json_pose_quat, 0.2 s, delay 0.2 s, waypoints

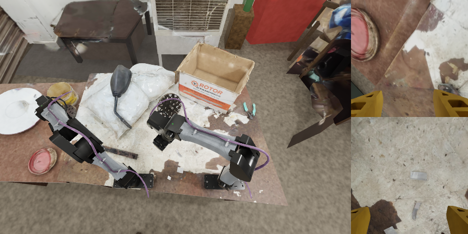R 184 71 194, 17 21 -96, 78 -62 0, 71. L 217 582 167, -12 34 -93, 58 -74 -34, 44. Camera -88 16 950, 46 1 -89, 1 -100 0
{"right": {"position": [0.184, 0.071, 0.194], "rotation": [0.061, -0.892, -0.430, -0.123], "gripper": 0.071}, "left": {"position": [0.217, 0.582, 0.167], "rotation": [0.182, -0.933, -0.312, 0.002], "gripper": 0.044}}

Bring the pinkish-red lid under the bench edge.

{"right": {"position": [0.169, 0.151, 0.166], "rotation": [0.065, -0.844, -0.520, -0.111], "gripper": 0.064}, "left": {"position": [0.200, 0.654, 0.132], "rotation": [0.213, -0.897, -0.381, 0.063], "gripper": 0.039}}
